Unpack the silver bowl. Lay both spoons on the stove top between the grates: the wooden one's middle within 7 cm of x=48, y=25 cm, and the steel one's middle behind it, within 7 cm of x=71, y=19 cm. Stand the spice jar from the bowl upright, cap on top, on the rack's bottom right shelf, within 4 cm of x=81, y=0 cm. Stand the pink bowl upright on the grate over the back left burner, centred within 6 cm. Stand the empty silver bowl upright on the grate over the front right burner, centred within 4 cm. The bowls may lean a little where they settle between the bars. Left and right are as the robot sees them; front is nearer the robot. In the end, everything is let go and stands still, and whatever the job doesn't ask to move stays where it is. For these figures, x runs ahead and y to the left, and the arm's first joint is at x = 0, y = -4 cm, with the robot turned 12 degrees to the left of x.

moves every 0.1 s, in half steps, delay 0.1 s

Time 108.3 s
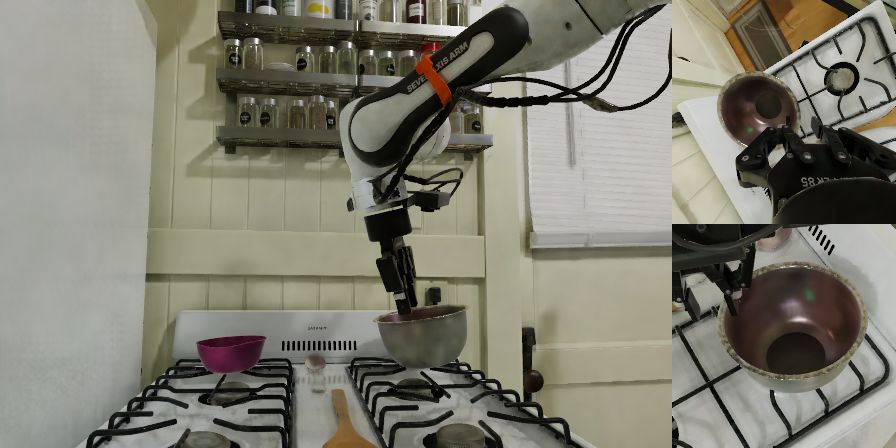C495 R530520434523597507463516409040e596428343

R507536504
R512528503
R512524501506502501500
R512524501506502501500
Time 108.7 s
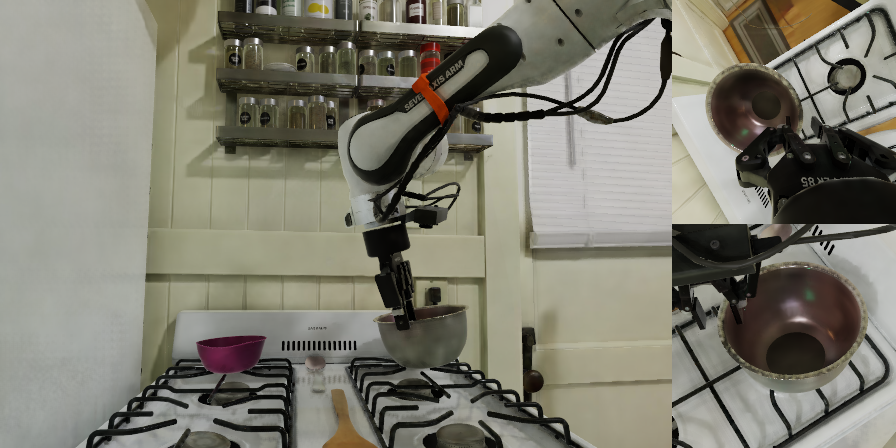C495 R530526435523597507464515408040e595430345

R515526499506504501500
R515526499
R516526499
R515522499
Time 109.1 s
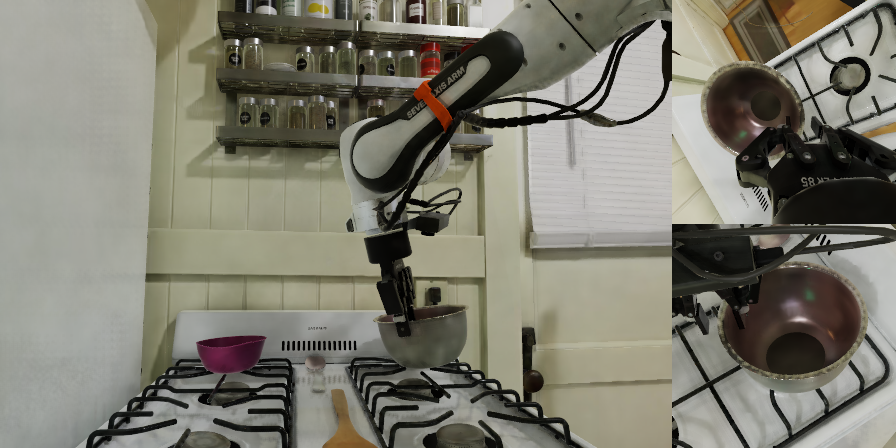C495 R530529435523597508464516408040e595430346

R513516499
R511510498
R510508500
R510506500
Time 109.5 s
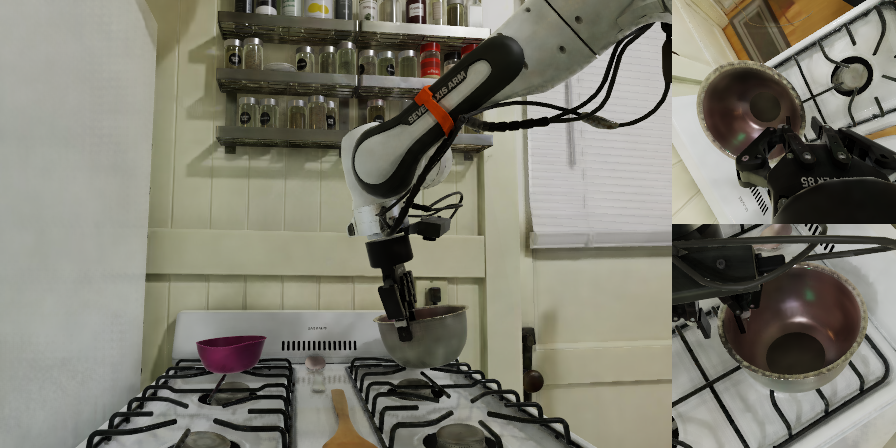C495 R531530435523597508464516408040e595430346

R509504498
R509502496
R507498495502500500460
R505496497500500500460
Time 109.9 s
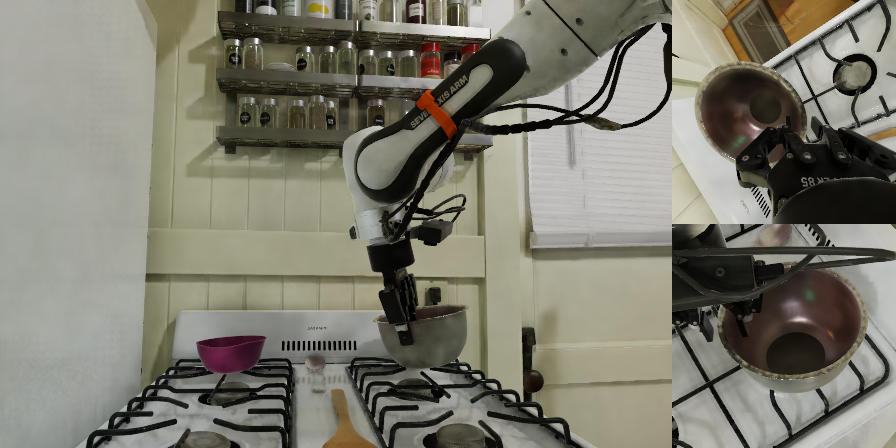C495 R531532435523597509462517409039e595430346

R505494497500500500463
R502496498500500500473
R500498498500500500483
R498500500498500500490
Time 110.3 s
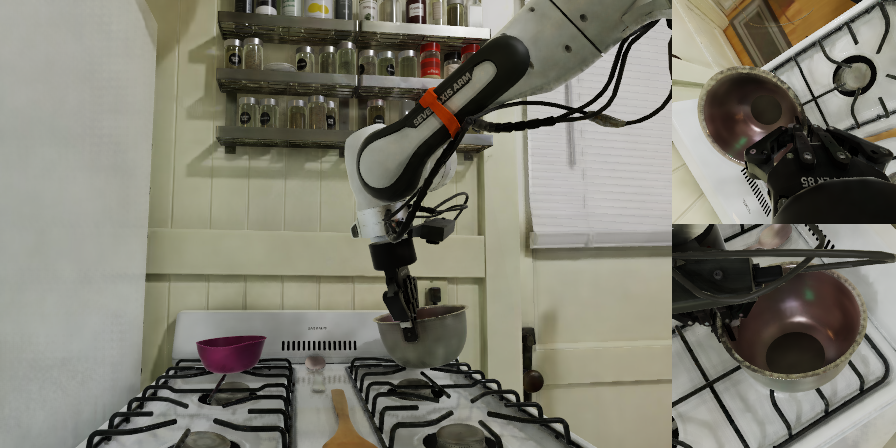C495 R532531435523597509462518409010e595429345

R498500500498500500490
R498500500498500500490
R498474479
R499446459500500502490
R501440431
R504442407
R507456391
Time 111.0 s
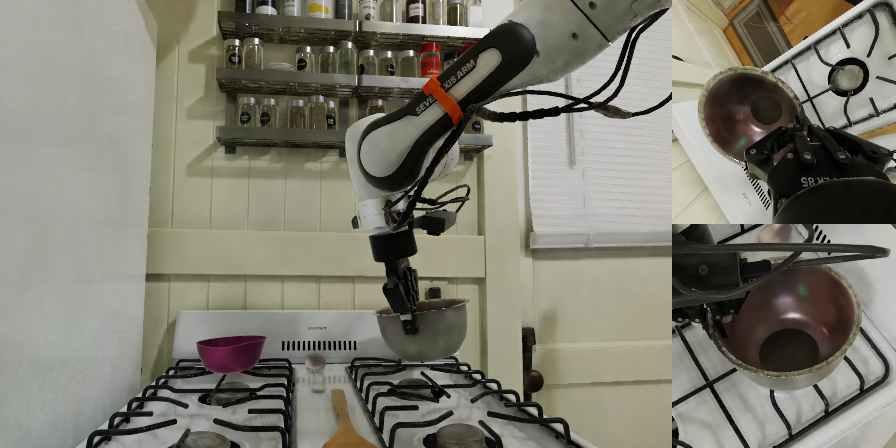C495 R531527431522597510462518409010e597427341

R509470383500500502490
R511480384
R510484386
R510488390
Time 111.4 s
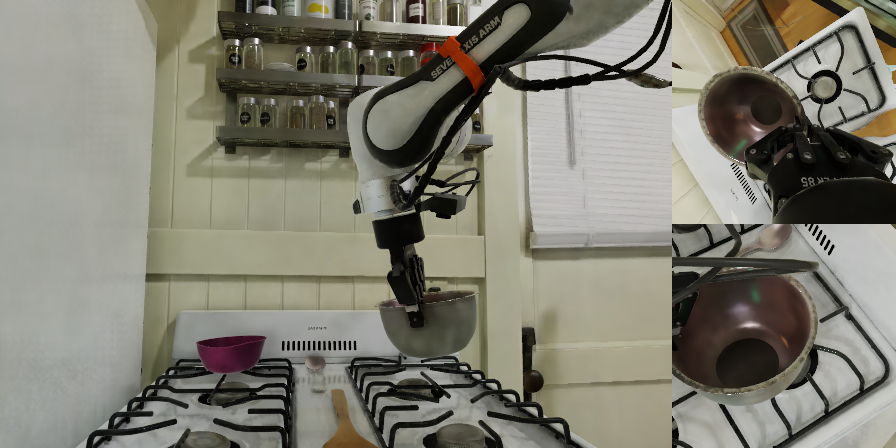C495 R532523416522597510463517409010e601424329

R507490391501502504490
R507492393
R505494393503502505490
R504498395503502507490
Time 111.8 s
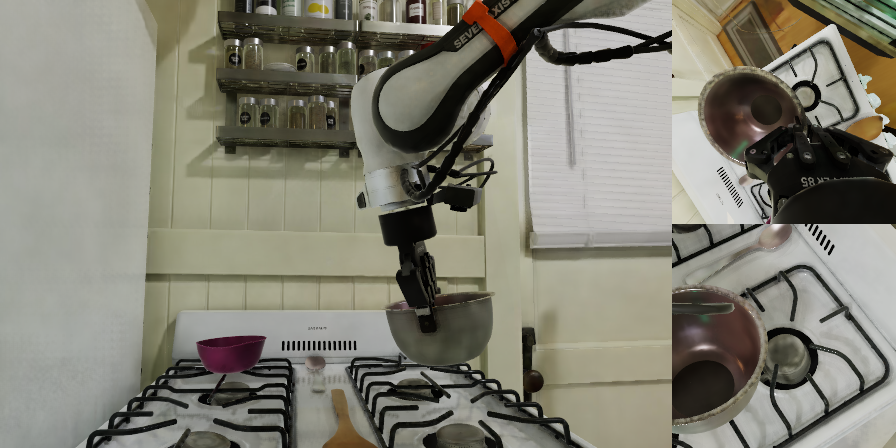C495 R533522401522597509462517409010e605422319

R502502398503502507490
R502500427503502507490
R499502436503500505490
R498504444503500505490
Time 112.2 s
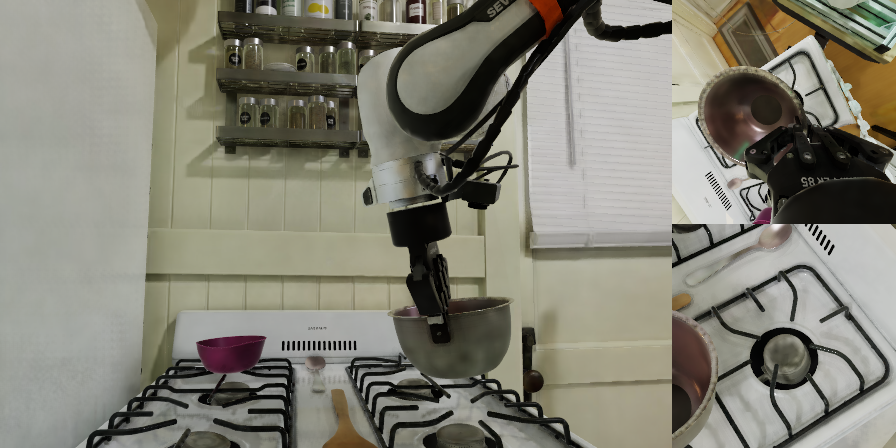C495 R534523386521597510462517409010e611422309

R495508446503500507490
R492506453501502506490
R493508466
R491510476
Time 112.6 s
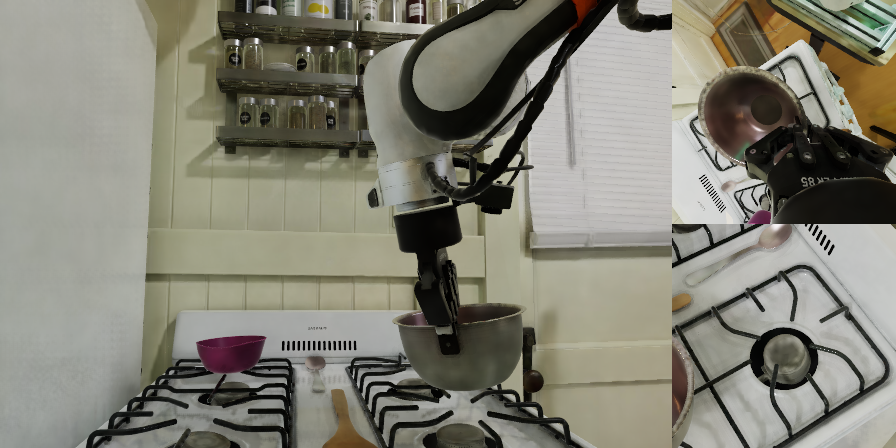C495 R535526380520597510462518409010e613422305

R490512481
R487514483
R487512483
R485512483
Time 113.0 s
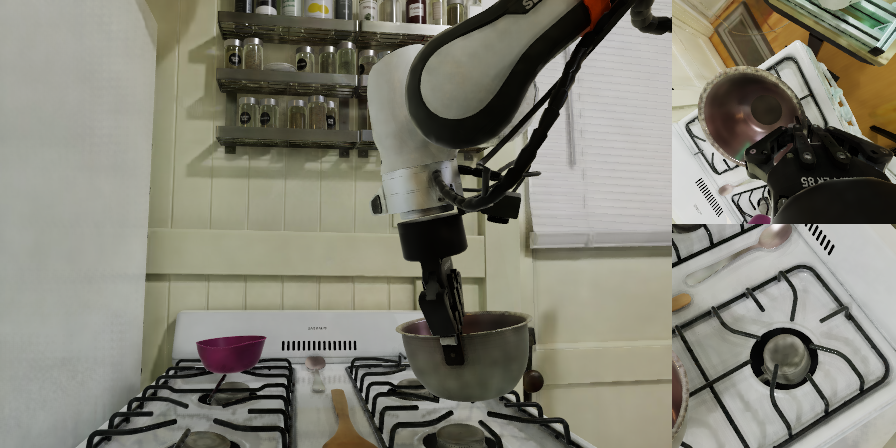C495 R535528378520597511461518410010e613422304

R485510483
R485506484
R484500488
R484496490
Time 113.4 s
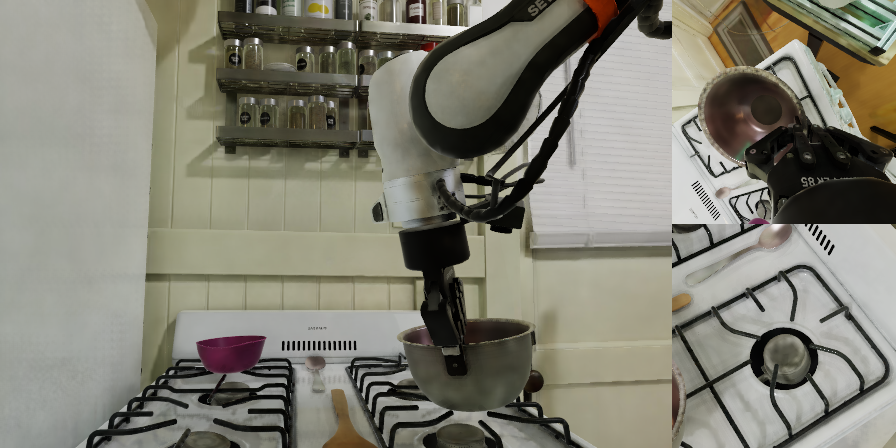C495 R536530377520597511461518410010e613422304

R483494492
R483494492
R483494492
R485494493501500504524
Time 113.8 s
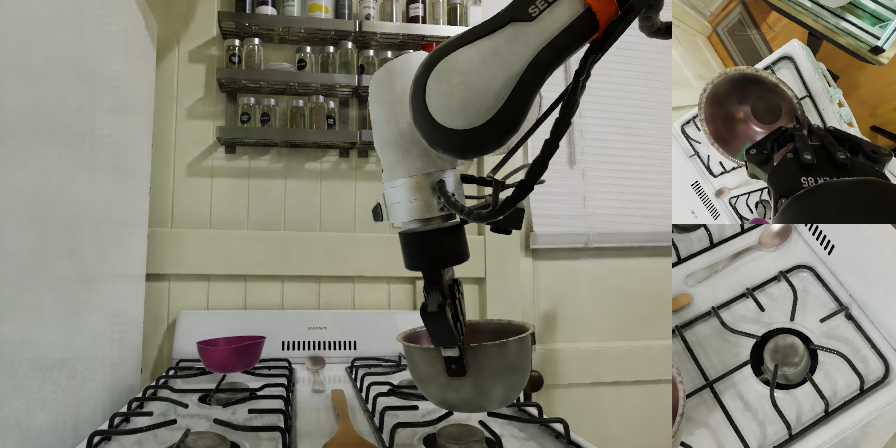C495 R535530377519598511461518410010e613422303

R489494494500500502524
R493494496500500502524
R497498497500500500514
R500500500500500500505
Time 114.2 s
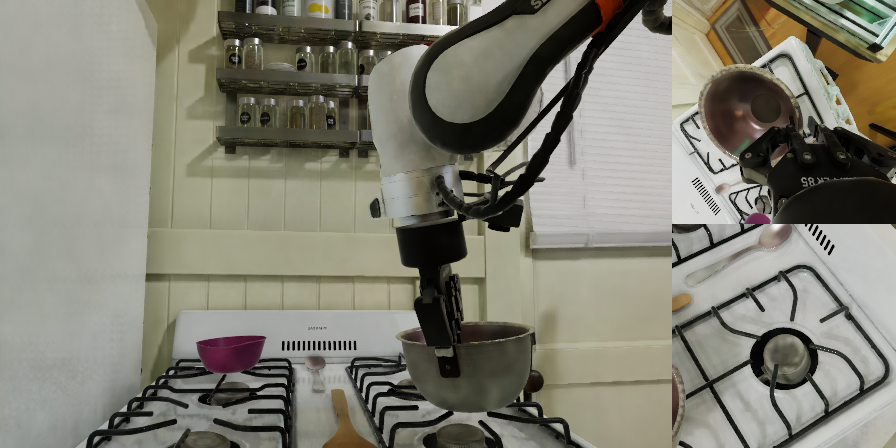C495 R534530376518598511461517410035e614422303

hold
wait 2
R493454496
R484408490
R479366485
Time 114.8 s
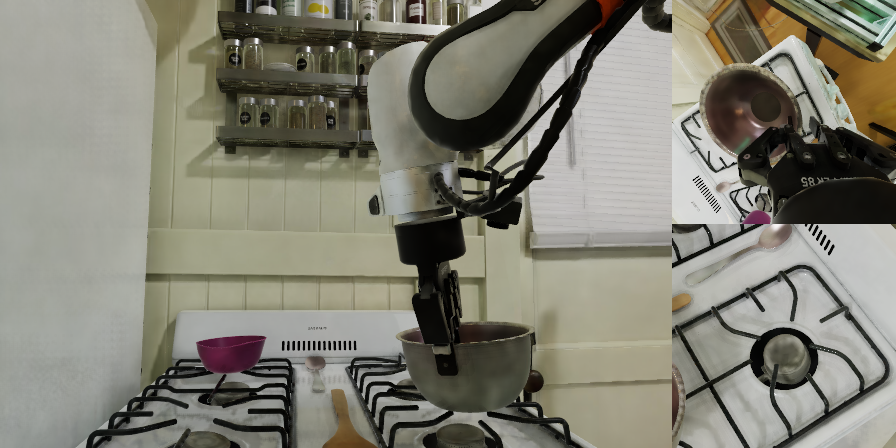C495 R532526376517598512460518410034e615422302

R476342478
R485384483
R496432489
R505478495495498495500
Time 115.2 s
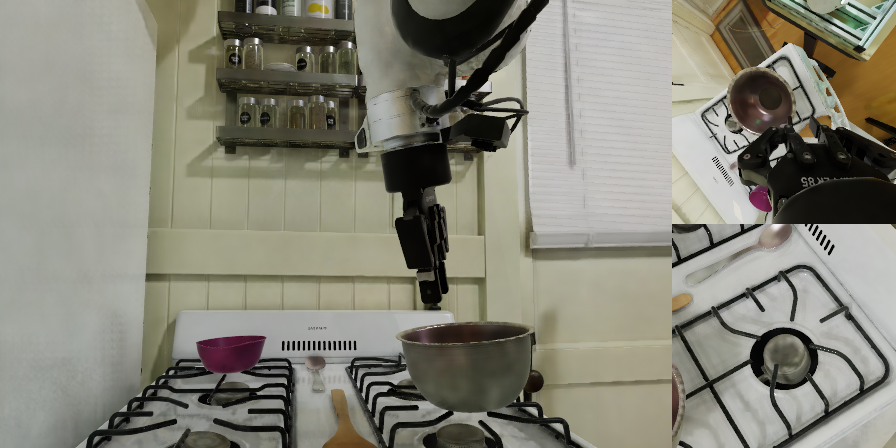C495 R528506373516598514460519410034e617423299

R509500498493498494500
R508504500493498494500
R506502499495498495500
R504500501495498497500
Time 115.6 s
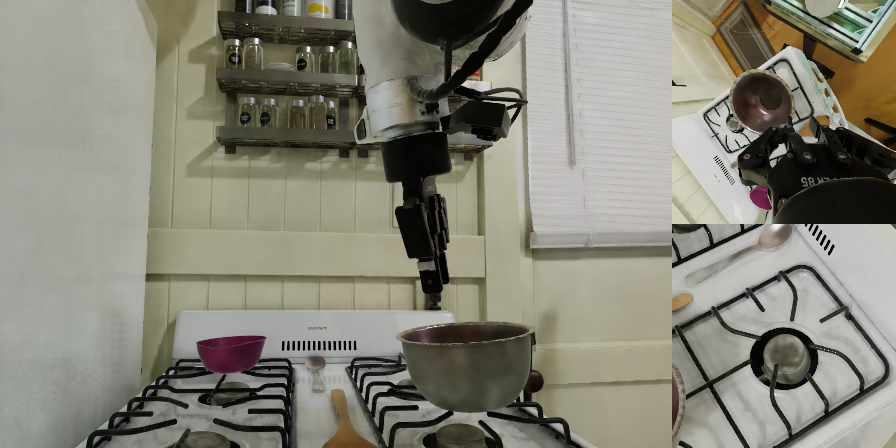C495 R529507373517598513460519410034e617423299

hold
hold
hold
hold
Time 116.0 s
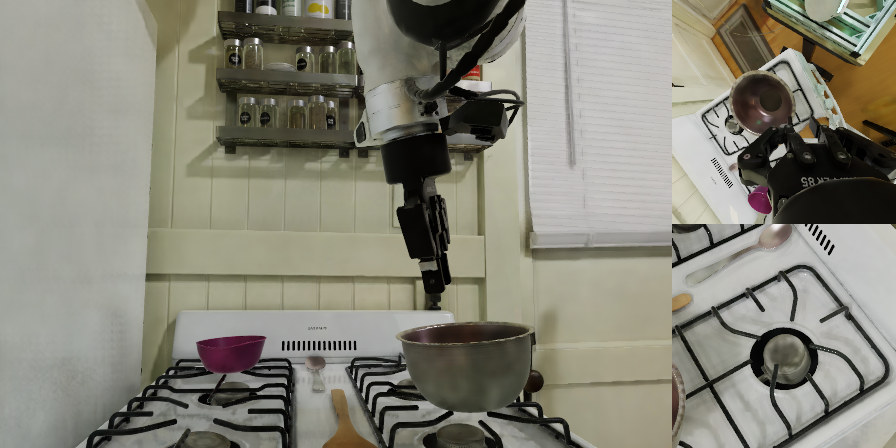C495 R529507374518598511461517410034e616423300

hold
hold
hold
hold
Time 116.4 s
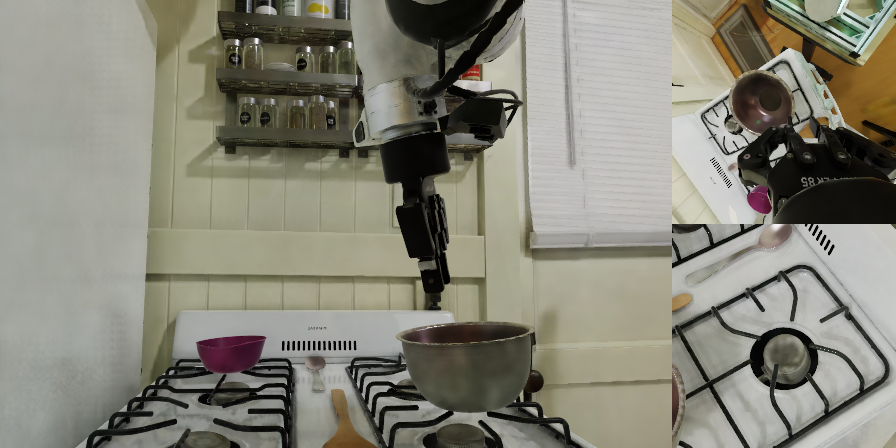C495 R529506373518598511461517410034e616423300

hold
hold
hold
hold
